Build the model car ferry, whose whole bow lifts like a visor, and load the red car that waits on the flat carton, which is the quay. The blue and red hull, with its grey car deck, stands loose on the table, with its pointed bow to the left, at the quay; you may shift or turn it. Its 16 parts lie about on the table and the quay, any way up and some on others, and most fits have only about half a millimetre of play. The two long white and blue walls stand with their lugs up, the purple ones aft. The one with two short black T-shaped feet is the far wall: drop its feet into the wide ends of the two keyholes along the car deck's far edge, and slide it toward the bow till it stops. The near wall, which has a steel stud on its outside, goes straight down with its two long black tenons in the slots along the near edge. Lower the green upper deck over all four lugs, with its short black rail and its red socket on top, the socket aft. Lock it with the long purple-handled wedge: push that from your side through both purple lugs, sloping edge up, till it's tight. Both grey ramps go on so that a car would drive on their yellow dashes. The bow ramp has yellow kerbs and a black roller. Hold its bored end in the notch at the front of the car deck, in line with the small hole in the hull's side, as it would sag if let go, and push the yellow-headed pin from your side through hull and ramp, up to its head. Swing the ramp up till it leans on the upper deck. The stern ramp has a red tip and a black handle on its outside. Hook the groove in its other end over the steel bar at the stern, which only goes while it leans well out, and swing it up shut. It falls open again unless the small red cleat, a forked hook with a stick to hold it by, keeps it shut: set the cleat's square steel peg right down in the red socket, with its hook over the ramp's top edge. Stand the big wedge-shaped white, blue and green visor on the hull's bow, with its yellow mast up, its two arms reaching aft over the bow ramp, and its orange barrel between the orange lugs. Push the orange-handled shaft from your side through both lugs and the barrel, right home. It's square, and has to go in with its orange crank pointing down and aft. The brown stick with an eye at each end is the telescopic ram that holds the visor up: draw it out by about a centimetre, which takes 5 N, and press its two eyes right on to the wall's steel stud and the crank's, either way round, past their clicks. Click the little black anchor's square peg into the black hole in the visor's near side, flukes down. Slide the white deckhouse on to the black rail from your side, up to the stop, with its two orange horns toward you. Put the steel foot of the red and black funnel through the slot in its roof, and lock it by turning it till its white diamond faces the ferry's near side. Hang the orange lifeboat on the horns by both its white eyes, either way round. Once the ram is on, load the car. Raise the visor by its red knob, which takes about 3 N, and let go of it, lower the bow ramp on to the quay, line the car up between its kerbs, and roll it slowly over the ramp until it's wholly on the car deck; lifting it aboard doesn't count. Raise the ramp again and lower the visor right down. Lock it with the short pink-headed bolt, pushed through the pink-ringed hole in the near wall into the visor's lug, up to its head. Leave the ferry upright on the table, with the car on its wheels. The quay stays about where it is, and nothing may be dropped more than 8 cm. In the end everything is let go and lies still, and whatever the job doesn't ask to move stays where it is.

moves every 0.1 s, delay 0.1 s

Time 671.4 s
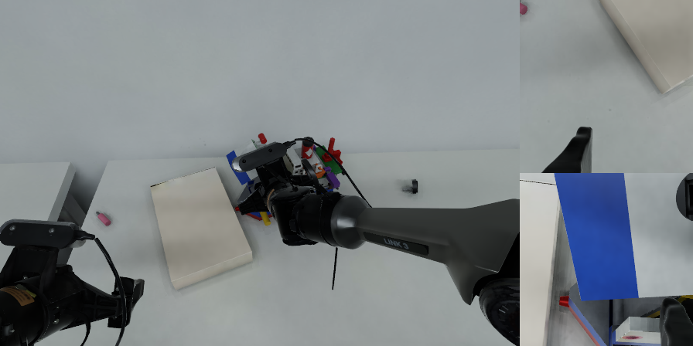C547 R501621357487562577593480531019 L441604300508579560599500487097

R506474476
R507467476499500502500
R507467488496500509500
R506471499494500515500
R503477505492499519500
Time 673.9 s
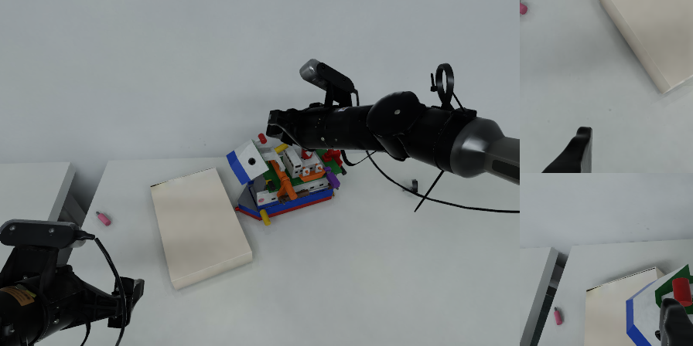C547 R502590359439552560576559527019 L441604300508579560599500487097

R497511508
R498508507
R499505507
R500503506
R500502506
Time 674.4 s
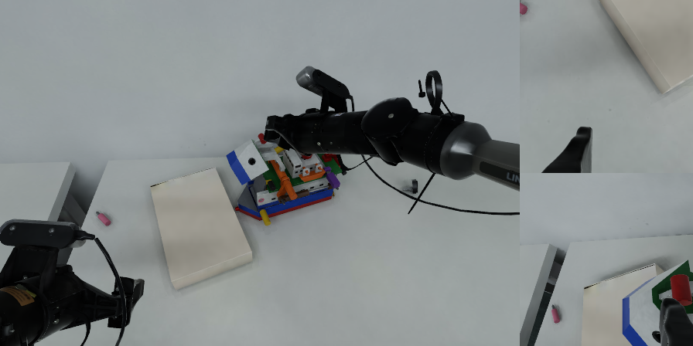C547 R501593360439552559576559527019 L441604300508579560599500487097

R500502505
R500502505
R500502504
R500501502
hold
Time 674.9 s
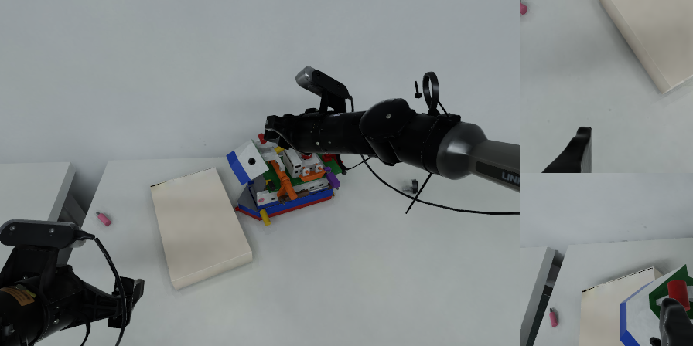C547 R501594361439552560577559527019 L441604300508579560599500487097

hold
hold
R496503504
R493505506
R493506507
R493507506
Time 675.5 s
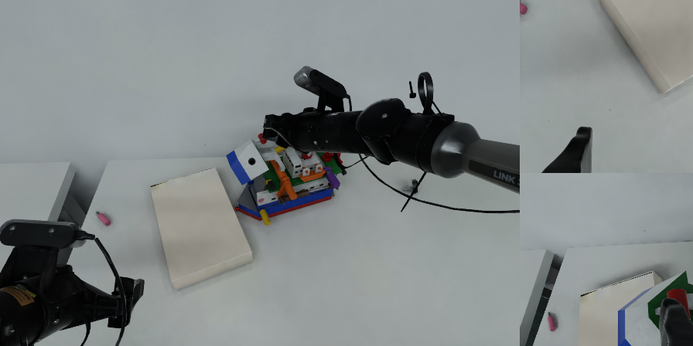C547 R500595364440552561577558527019 L441604300508579560599500487097

R493506504
R493504503
R492504503
R492504503
R492505503
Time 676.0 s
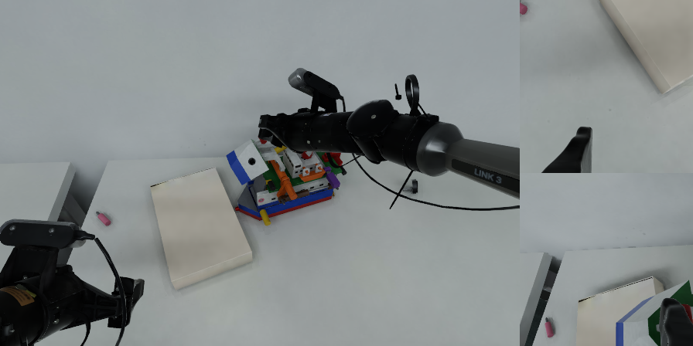C547 R498596366440551561576559526019 L441604300508579560599500487097

R494504501
R496502499
R498501498
R498500498
R498500498
